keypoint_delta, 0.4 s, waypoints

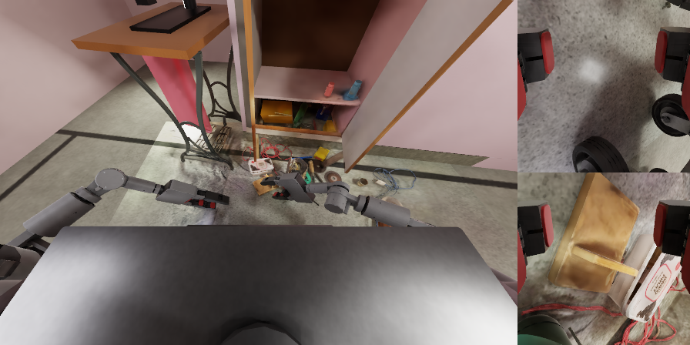R 67 842 413, -56 75 36, -60 -67 44, 106. L -222 774 288, 69 73 6, 73 -68 -6, 106. Base. Camera 931, 0 84 54, 100 0 0

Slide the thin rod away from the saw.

R504506506499501500498500498 L500500500500500499501500501 B500500501
